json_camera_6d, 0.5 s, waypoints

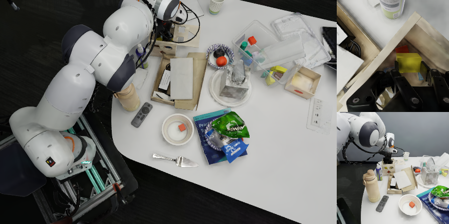R -39 -379 1138, -19 41 89, -54 -80 25, 43. Camera 1076, 0 -28 -96
{"arm": {"position": [-0.039, -0.379, 1.138], "rotation": [-0.819, 0.434, -0.375, -0.541, -0.802, 0.253], "gripper": 0.043}}

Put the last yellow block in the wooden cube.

{"arm": {"position": [-0.041, -0.381, 1.155], "rotation": [-0.823, 0.431, -0.369, -0.531, -0.815, 0.232], "gripper": 0.056}}
